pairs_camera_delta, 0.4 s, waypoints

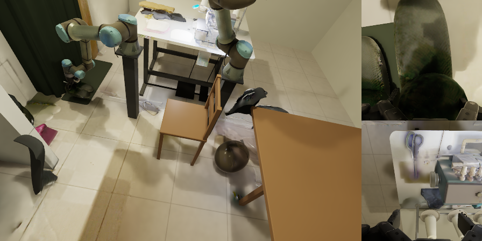R 554 -860 1286, -11 18 98, -97 -22 -7, 88. L -1061 -320 1822, -29 56 78, -28 73 -62, 79. Camera 1536, 16 -61 -78

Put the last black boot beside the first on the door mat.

R: grip=+1 | L: position x=-44 y=+1 z=+43 rotation rx=+0.0 ry=+0.0 rz=-0.1 grip=-24
